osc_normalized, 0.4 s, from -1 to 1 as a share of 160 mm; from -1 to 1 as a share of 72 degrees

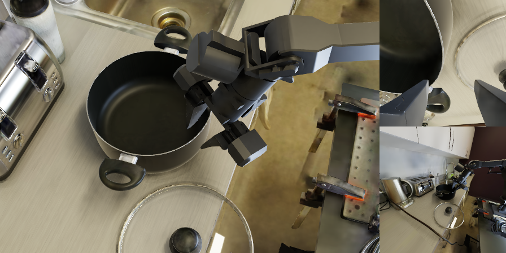R 451 183 159, 41 25 -87, -81 54 -23, 40. Camera 334 542 830, 17 -47 -86, -94 -34 0

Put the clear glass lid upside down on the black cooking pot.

[-0.145, -0.002, 0.132, -0.048, -0.167, 0.124, -0.18]
